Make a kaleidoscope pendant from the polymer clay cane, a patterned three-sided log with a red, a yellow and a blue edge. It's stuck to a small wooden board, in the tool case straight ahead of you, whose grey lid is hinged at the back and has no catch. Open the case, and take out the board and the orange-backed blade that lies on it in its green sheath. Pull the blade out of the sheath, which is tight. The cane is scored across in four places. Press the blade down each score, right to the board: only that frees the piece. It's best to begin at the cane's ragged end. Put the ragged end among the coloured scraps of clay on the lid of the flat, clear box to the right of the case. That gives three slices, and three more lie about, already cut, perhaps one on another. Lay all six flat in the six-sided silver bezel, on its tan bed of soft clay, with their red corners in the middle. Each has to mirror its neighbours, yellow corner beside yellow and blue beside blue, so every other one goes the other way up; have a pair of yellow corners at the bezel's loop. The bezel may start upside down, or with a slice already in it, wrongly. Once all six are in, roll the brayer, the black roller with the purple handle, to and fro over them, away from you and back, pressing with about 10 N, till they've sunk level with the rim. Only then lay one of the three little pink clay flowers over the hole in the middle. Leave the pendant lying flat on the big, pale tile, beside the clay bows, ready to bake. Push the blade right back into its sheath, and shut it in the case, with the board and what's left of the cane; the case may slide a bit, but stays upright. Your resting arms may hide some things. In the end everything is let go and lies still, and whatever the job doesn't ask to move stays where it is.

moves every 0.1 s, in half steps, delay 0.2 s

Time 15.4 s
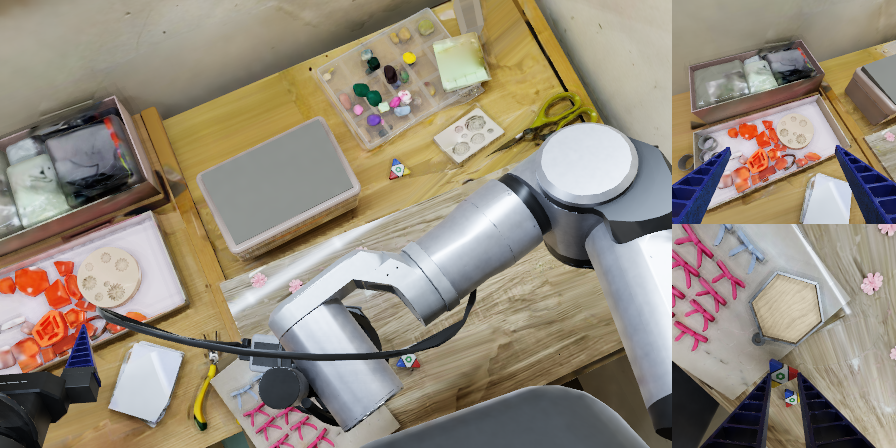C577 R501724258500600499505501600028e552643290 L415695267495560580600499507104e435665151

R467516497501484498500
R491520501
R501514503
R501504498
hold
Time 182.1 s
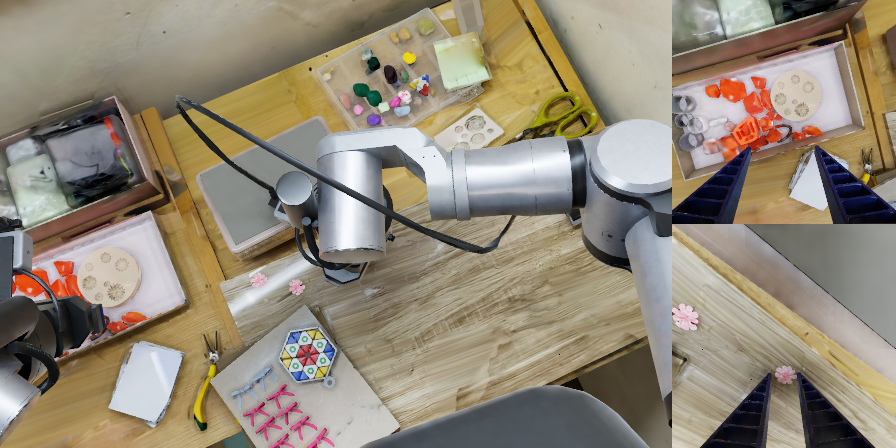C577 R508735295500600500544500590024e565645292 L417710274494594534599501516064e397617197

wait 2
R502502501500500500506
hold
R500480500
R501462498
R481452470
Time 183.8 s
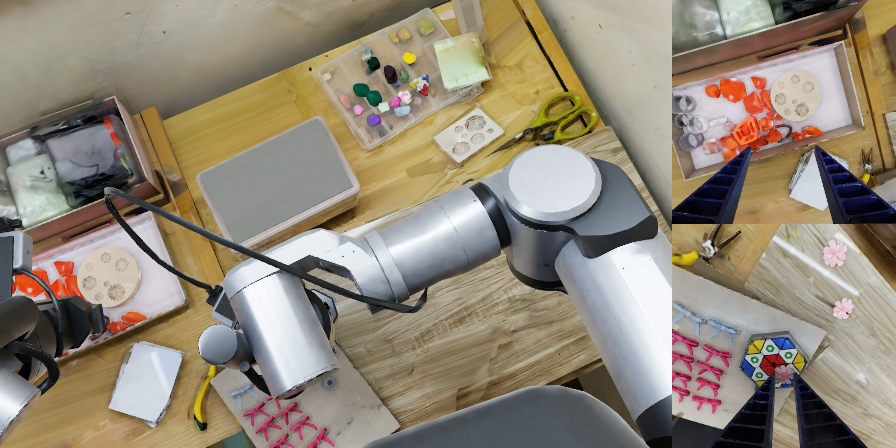C577 R491727262500600499545501589020e546647287 L417710274494594534599501516064e397617197

Re493490502
Re495490502
R501500504
hold
hold
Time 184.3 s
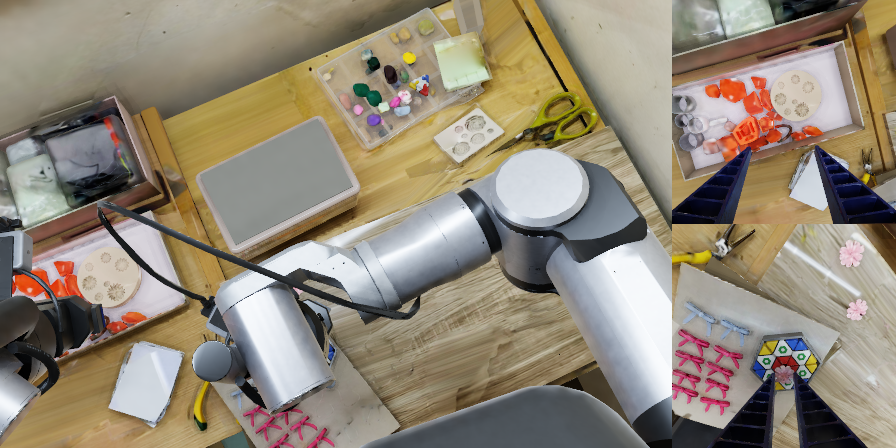C577 R489727260500600499544501590020e544646286 L417710274494594534599501516064e397617197

hold
R501504504
R501508504
R501510503
R500510500
R500510500
R499506497
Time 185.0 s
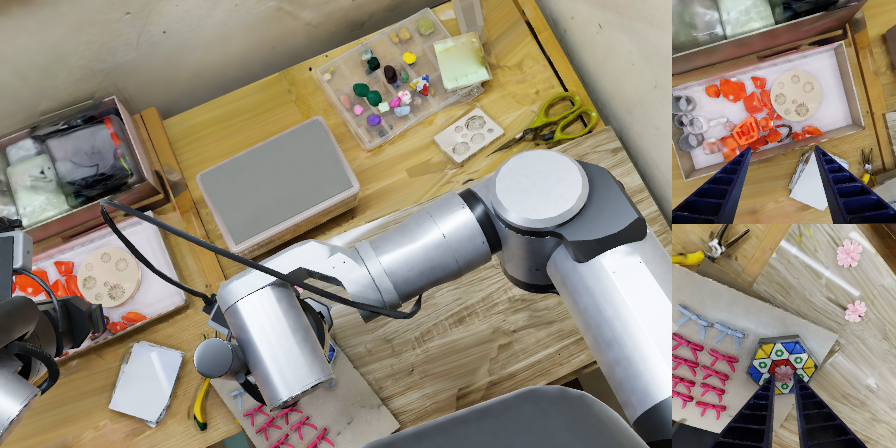C577 R490729261500600500545500589020e544647286 L417710274494594534599501516064e397617197

R499502496
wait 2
R499498497
R499494497
R499490496
R499488496
R499488497
R500490500
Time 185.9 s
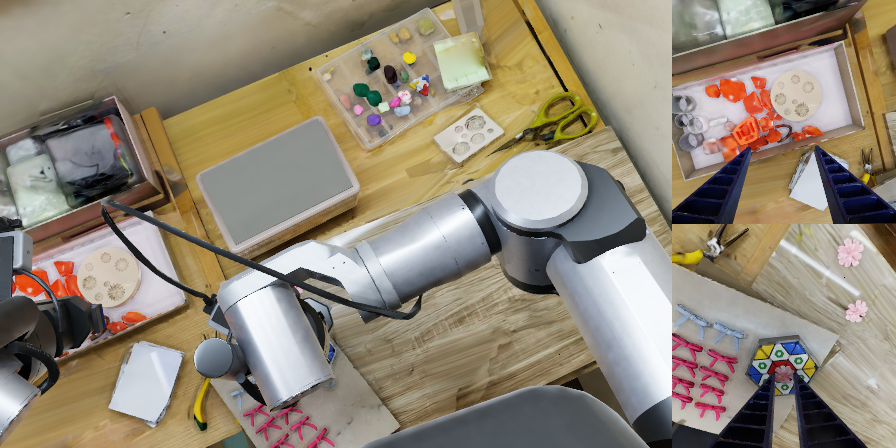C577 R490729261500600500545500589020e544647286 L417710274494594534599501516064e397617197

R500490500
R500488500e495482507
R500488500e494480506
R501490503
R501490498
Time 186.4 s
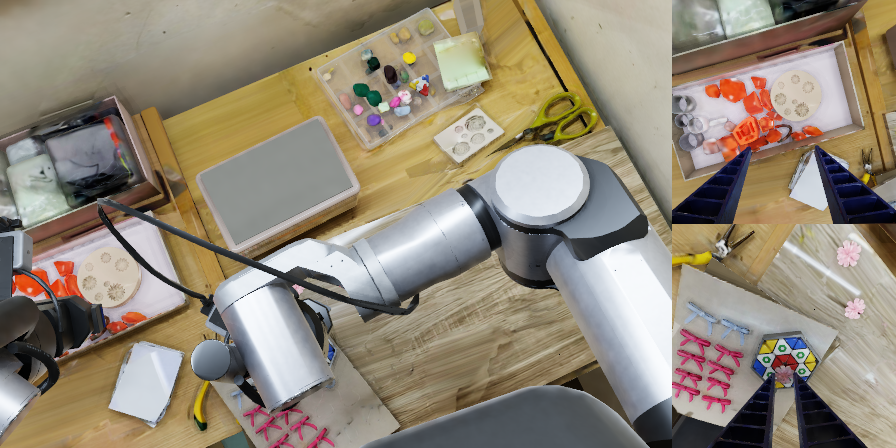C577 R489726260500600499545500589020e544645286 L417710274494594534599501516064e397617197

R501490498
R500488500
R500488500
R500490500
R500490500
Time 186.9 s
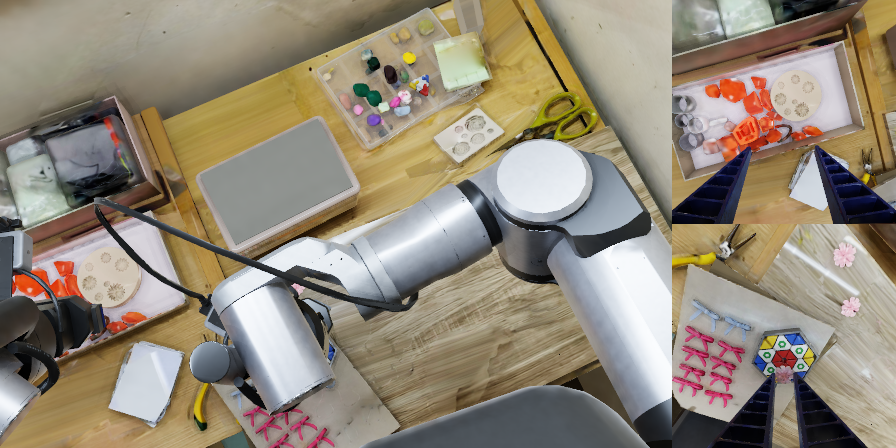C577 R490724260500600500545500589020e544643287 L417710274494594534599501516064e397617197

R500492500e497486503
R500496500e497488503
R502498501501500498514
R502498501500500500511
R500500500500500500506
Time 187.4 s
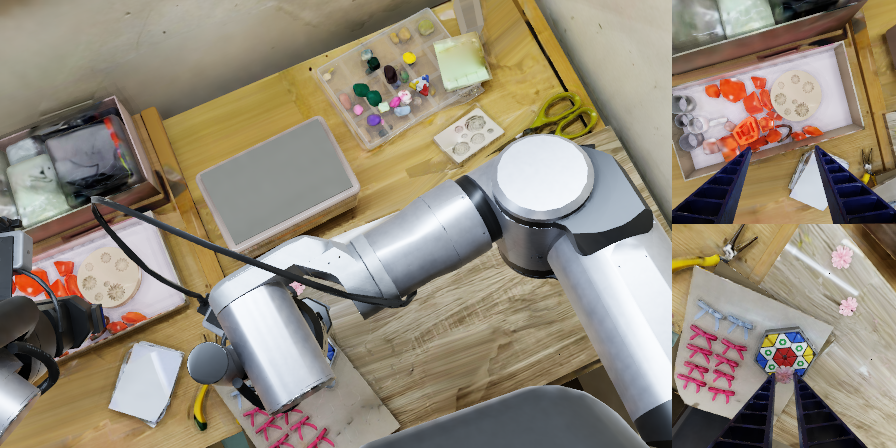C577 R489723260500600500545500589022e543641288 L417710274494594534599501516064e397617197

hold
hold
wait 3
R502476501
R505454504
R537456534502498505500
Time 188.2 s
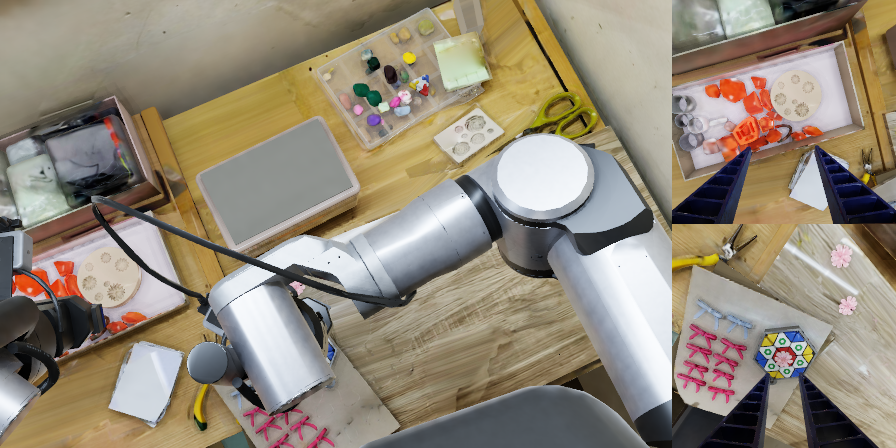C577 R490722260501600499545500589031e545640288 L417710274494594534599501516064e397617197

R571468557504498506500
R588482564502500505507
R587488560502500507507
R590492563504500508508
R590492563504500508505
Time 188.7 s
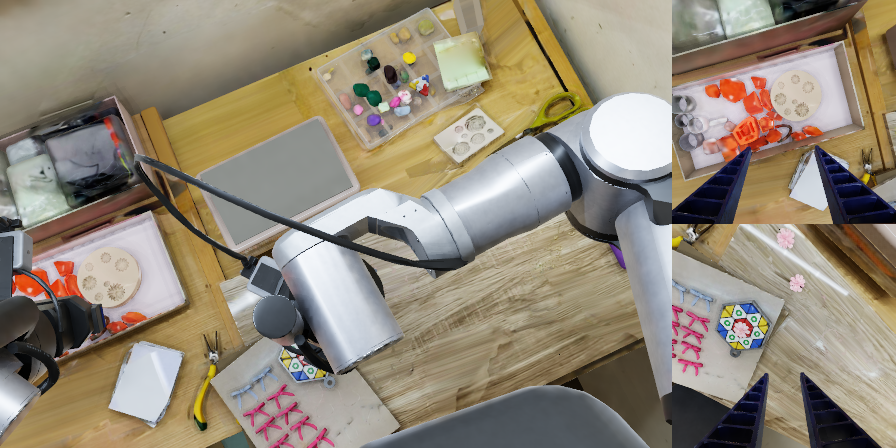C577 R504714272497600501545500589035e562634294 L417710274494594534599501516064e397617197

R590492563502500507507
R590490565502500505505
R585490559502502505506
R578492555502502505500
R563494543502502505500
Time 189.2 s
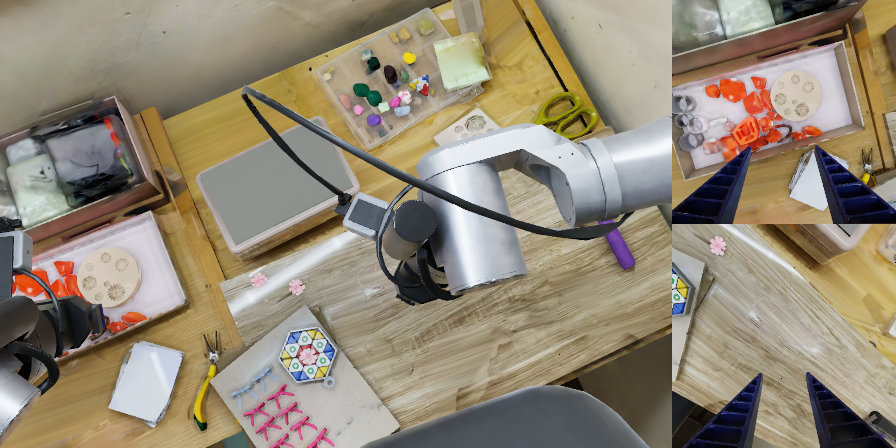C577 R528712289491600504544500590046e592627293 L417710274494594534599501516064e397617197

R548496533
R524498515
R507498505
hold
hold
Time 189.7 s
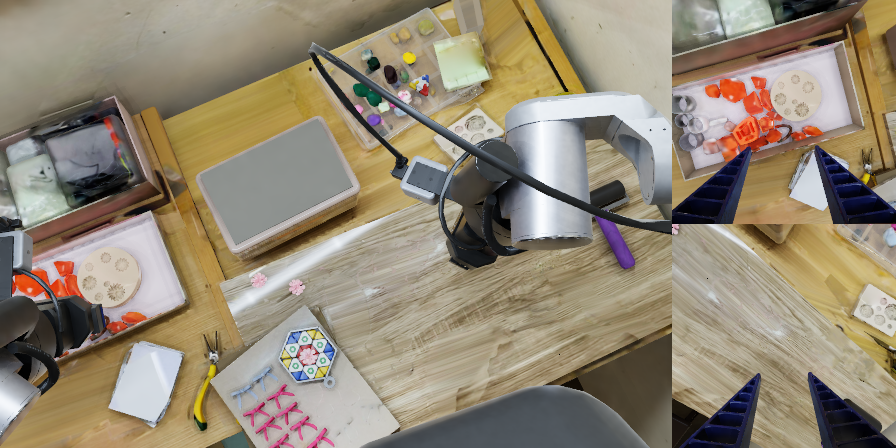C577 R540711298489599506545500589049e606622287 L417710274494594534599501516064e397617197

hold
hold
hold
hold
hold
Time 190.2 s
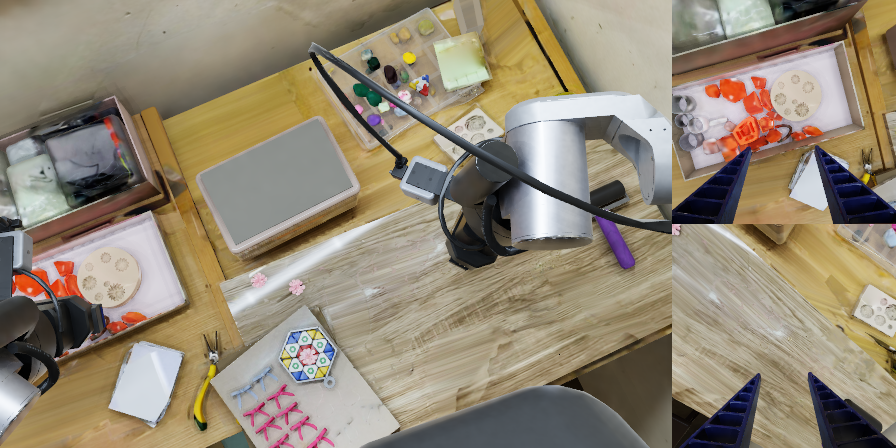C577 R540711298488599506545500589049e606622287 L417710274494594534599501516064e397617197

hold
hold
hold
hold
hold
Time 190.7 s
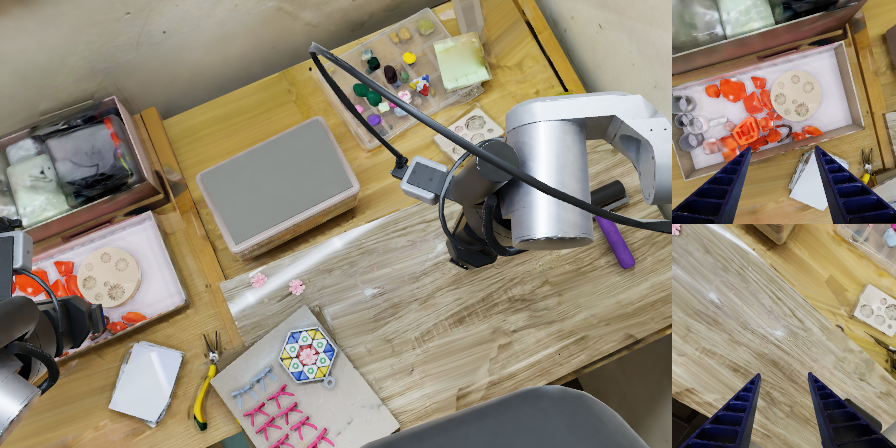C577 R540711298488599506545500589049e606622287 L417710274494594534599501516064e397617197

done
